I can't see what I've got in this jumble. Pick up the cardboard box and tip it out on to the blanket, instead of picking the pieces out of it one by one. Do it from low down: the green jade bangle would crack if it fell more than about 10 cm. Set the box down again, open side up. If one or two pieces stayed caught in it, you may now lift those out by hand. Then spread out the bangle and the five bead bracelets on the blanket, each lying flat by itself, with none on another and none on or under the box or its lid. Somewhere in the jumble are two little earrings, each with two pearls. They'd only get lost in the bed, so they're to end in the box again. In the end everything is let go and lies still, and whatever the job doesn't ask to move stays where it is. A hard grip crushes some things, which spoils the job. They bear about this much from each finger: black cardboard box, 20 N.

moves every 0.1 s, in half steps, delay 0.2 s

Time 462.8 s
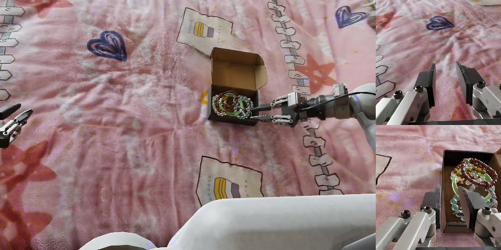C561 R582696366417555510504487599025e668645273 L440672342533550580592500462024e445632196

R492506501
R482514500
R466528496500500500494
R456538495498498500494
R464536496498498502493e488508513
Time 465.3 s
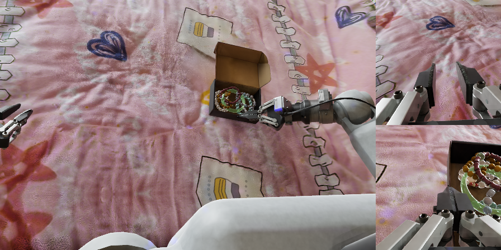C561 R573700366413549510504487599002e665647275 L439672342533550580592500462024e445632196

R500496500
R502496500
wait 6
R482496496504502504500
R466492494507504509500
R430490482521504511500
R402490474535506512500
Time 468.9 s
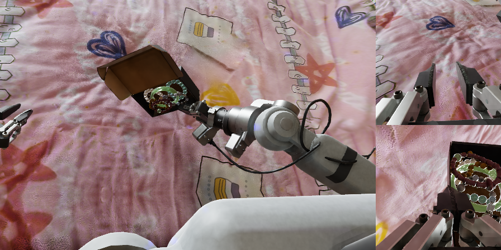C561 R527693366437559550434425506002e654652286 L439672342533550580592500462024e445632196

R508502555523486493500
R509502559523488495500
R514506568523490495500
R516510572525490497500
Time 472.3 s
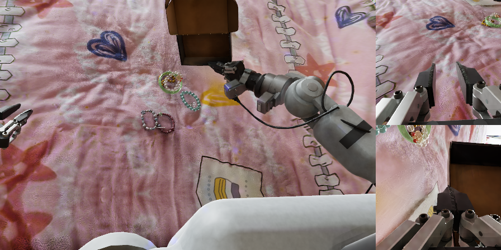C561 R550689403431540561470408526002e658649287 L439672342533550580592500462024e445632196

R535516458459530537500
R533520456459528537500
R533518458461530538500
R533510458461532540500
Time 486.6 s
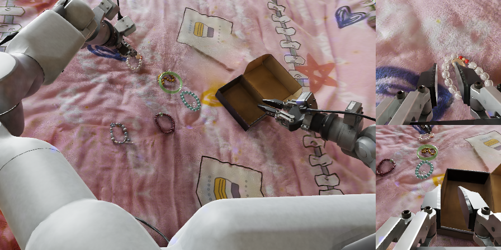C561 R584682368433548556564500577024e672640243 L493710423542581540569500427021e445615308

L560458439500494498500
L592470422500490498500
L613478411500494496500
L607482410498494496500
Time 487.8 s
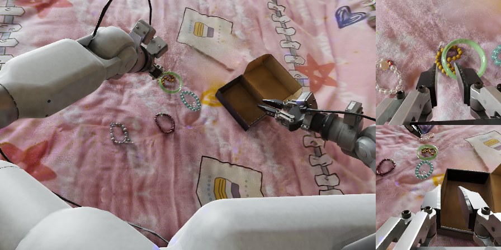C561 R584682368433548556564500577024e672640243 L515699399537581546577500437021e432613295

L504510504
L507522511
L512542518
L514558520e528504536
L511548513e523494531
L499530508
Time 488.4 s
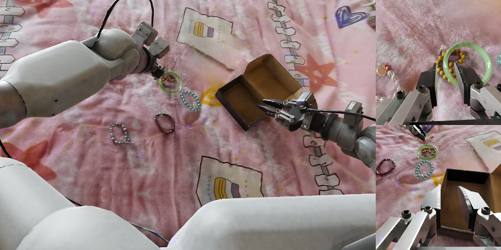C561 R584682368433548556564500577024e672640243 L517704402538580546577500437021e434614297

L499514510
L503512506
L502508502500500500478e507490511
L500506500498502500478e503488508
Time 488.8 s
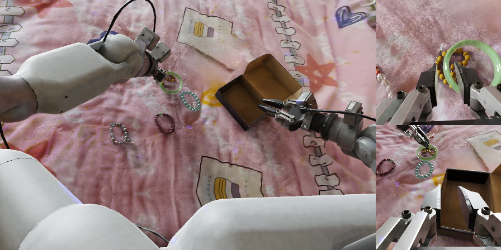C561 R584682368433548556564500577024e672640243 L518709403537581546578500437021e438614301

L496502502500502502487
L498500504500500502492
L500500500500500500492
L502500500500500500492
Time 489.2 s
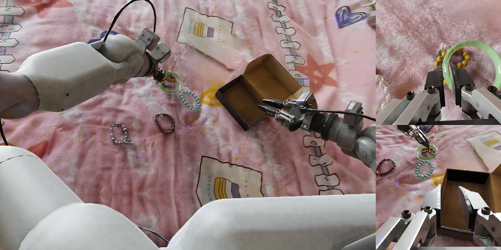C561 R584682368433548556564500577024e672640243 L518710403538581545577500436008e438613302

L498492500
L496482498
L492460497
L490444497
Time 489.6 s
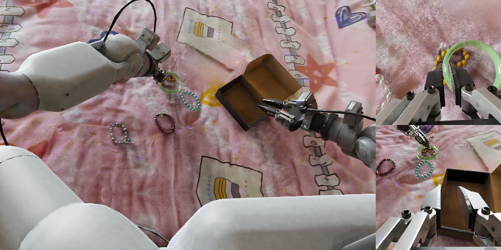C561 R584682368433548556564500577024e672640243 L518710403537581545577500436008e438612302

L492450499e484458498
L498464500e492460503
L498484498
L498494498
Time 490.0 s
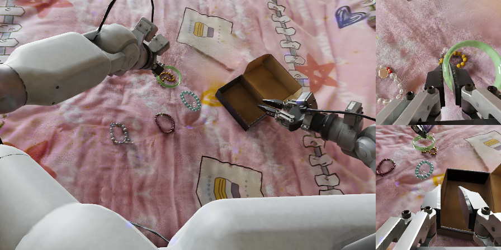C561 R584682368433548556564500577024e672640243 L516701403538581545577499437008e435607301

hold
hold
hold
hold
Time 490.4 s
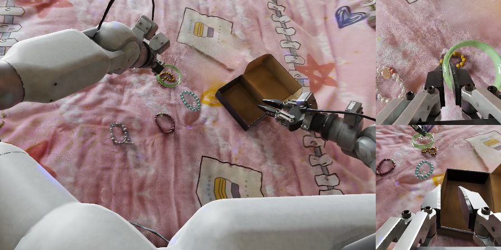C561 R584682368433548556564500577024e672640243 L516700402537581545577500436008e434605301

L482502496498500498492
L462502494
L417506488495498493492
L387508483491498489492
L385526488491498493492
L408540491493498493492
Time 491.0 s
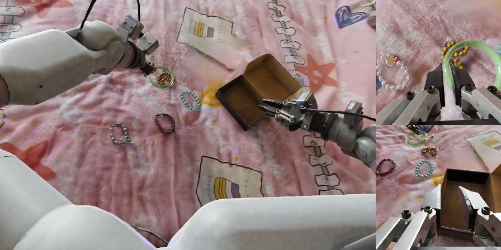C561 R584682368433548556564500577024e672640243 L507700399542580542576494436008e431603297

L446548494495498493492
L461556493494498497492
L484542496
L496528500
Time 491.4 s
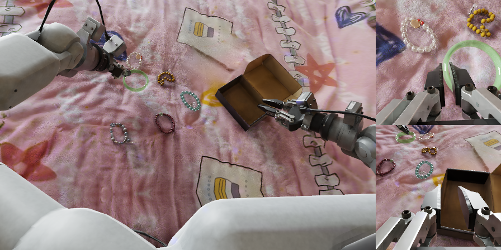C561 R584682368433548556564500577024e672640243 L491707398546580539577487437008e428603293

L500514500500500500514
L500506498500500500514
L500504498500500500512
hold
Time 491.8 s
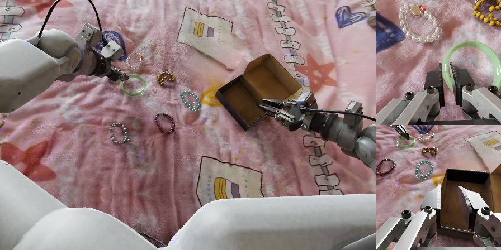C561 R584682368433548556564500577024e672640243 L490711398546580538577486437009e429606294

hold
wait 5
R487504511498498498500 L491484495
R473510521496494496500 L483468488
R444518544495488489500 L465434472502496500507
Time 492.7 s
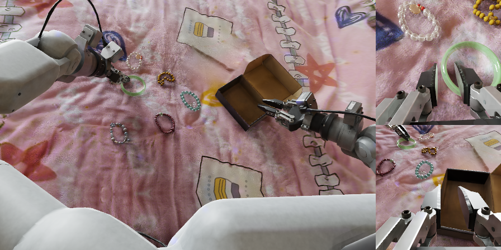C561 R584682368433549555564500577024e672641245 L490712397546580538577486437021e428605292

R420526561494482483500 L453412456506494501507
R403526573492478481500 L442400447510490501518
R398528577490478481500e450516667 L441400439512488501514
R398528581492478481496e438502668 L434410426512488499519
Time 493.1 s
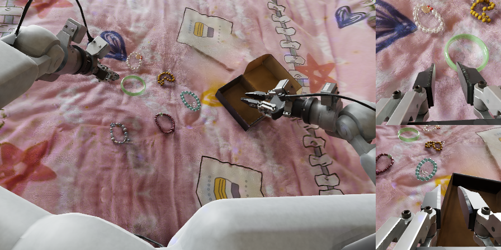C561 R572688376433558546556499583024e668646263 L480699390543580542579489440028e421599280

R402532581493478477500 L427420417512486499513
R402534581490480479495 L416436408512484501517
R402532581490480479500 L415442403514486502511
R410534578490480479500 L415450405512486501514
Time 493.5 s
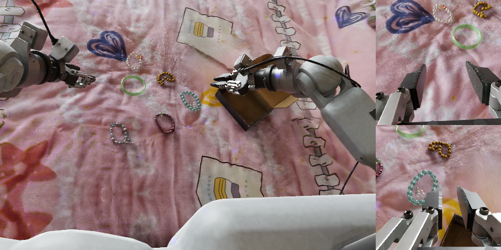C561 R551694391436570531542498591021e654647295 L464683375537576553586494448050e414590254

R415532574490480479500 L418454408510486499510
R445526558494488483500 L443466435508490499509
R469518543495494489500 L463480459506494501505
R491512521497498494500e475474527 L490490481
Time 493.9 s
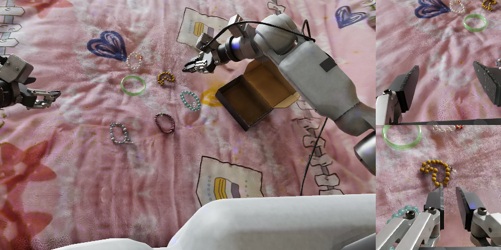C561 R532700404443580517527499596019e633640320 L446673357530572563590499457066e415584226

R499504510e494484513 L499498492e502488496
R504502504 L506500497e499490506
R504502502
hold
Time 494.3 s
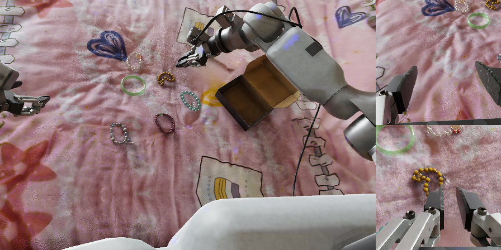C561 R529702408445583514525500597019e626635326 L443671353529571565591500459069e417582220

hold
hold
hold
hold
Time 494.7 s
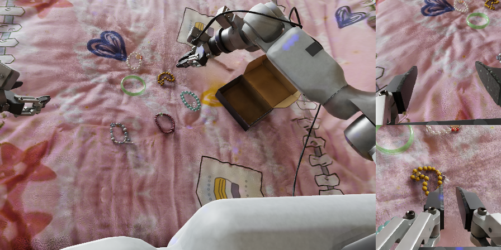C561 R529703408446583514526500597019e626635326 L443671353529571565591500459069e417582220

hold
R494512501
R487524505
R477542505
R473556505
R482548502
R492532499
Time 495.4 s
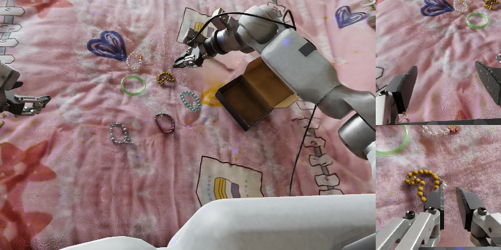C561 R526707410445582515525499597019e622636327 L443671353529571565591500459069e417582220

R494520501
R492516499
R494512497500500500482e499492506
R498506498500500500482e504492504
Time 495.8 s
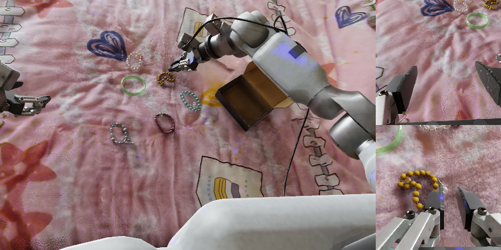C561 R524712411445582515526500597019e618637327 L443671353529571565591500459069e417582220

R504504500500500498490
R504500500500500500495
R502502500500500500495
R500502498500500500495
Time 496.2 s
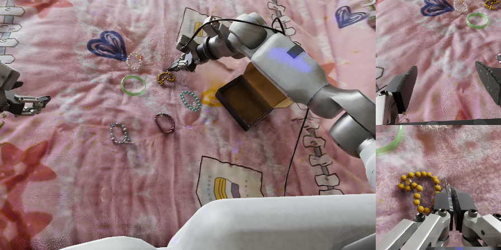C561 R523713410445582515526500597006e618636327 L443671353529571565591500459069e417582220

R500492496
R502484496
R508464497
R511446495
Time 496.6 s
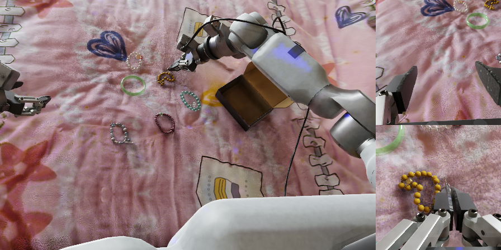C561 R524713410446583515526500597006e619636327 L443671353529571565591500459069e417582220

R506448499
R500460498
R498480498e509484507
R500490502e505486507
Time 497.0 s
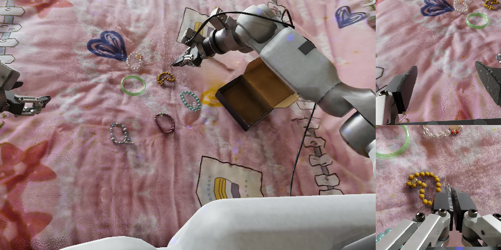C561 R526705409446583515526500597006e623634328 L443671353529571565591500459069e417582220

hold
hold
hold
hold
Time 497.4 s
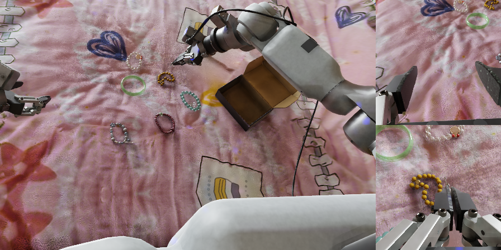C561 R526703409445582515526500597006e625633328 L443671353529571565591500459069e417582220

R515494494
R528490487498502498495
R562482473496506496495
R584472458497506494495
R600468451499506492495
R609468448499504488495
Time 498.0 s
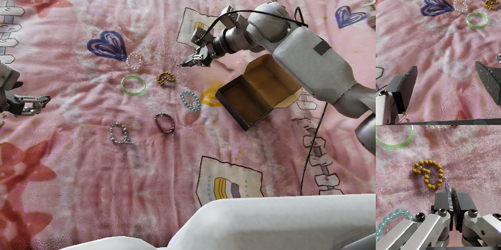C561 R535700406447584515529501596006e633630326 L443671353529571565591500459069e417582220

R611478445497504488495
R613486445497506490495
R609496444497506490495
R605502446497506492495
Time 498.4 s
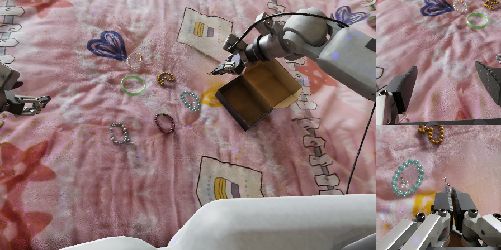C561 R557694396454587517535501594006e656612322 L443671353529571565591500459069e417582220

R573526460499504494495
R545550473e520488480
R519566478e502496498
R520568488
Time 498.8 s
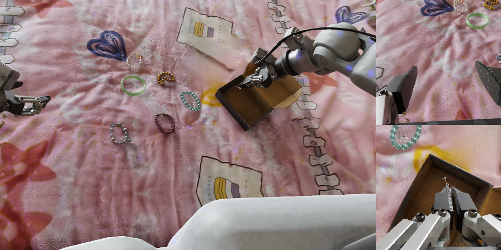C561 R576697389459589518539499592006e669604313 L443671353529571565591500459069e417582220

R508550497
R503540494
R498518498498502500515
R500508498498502500515e495482511
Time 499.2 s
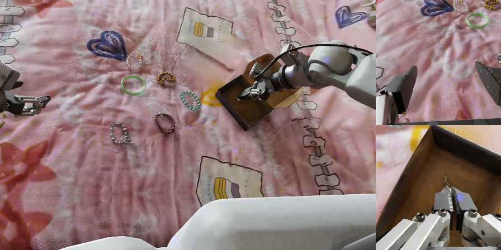C561 R579707387459589518538499592006e668605313 L443671353529571565591500459069e417582220

R498502498500500500512e497480510
hold
hold
hold
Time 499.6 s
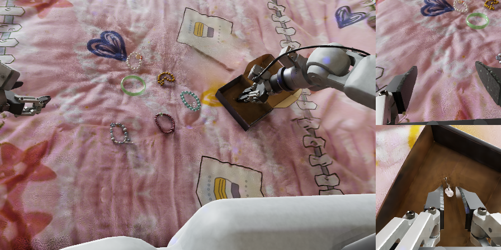C561 R579709387459590518539500592019e668604314 L443671353529571565591500459069e417582220

R498502496
hold
hold
hold
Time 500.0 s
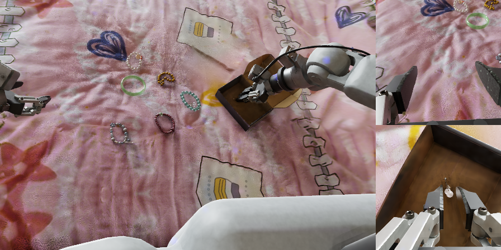C561 R579709387459590518539499592020e668603314 L443671353529571565591500459069e417582220

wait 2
R506482499
R513464495
R523438493
R527420491
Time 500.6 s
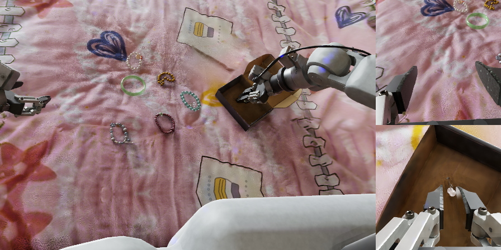C561 R579707386459590517539500592020e669602313 L443671353529571565591500459069e417582220

R487436494500494502500e506460501
R446460496500486502500e478470530
R400482492500476502500
R378490496500474504500
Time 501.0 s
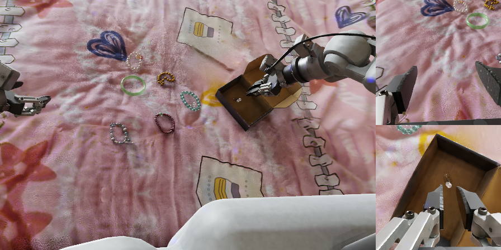C561 R580695384458589516537501593020e671596312 L443671353529571565591500459069e417582220

R380516490498474504500
R397536486498476504500
R435548484498484502500
R463544486498490500500e463502526
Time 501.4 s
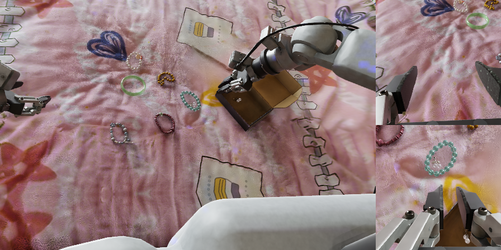C561 R555695382453588507519502598020e659596324 L443671353529571565591500459069e417582220

R491526495e482492514
R500508500
R503498506
R502500504
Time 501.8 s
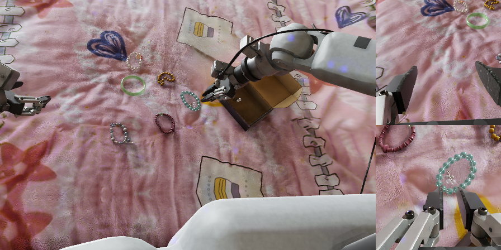C561 R548702379453588502512504599020e651598329 L443671353529571565591500459069e417582220

R502500502
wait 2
R496512502502496500500
R490524503502494498500
R482546500498492498500
R474558497498492498500
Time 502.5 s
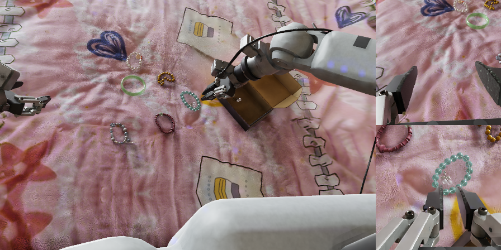C561 R548703380453588503511502599020e650599329 L443671353529571565591500459069e417582220

R486548498
R492530499e479502510
R496518502e485494508
R498514500
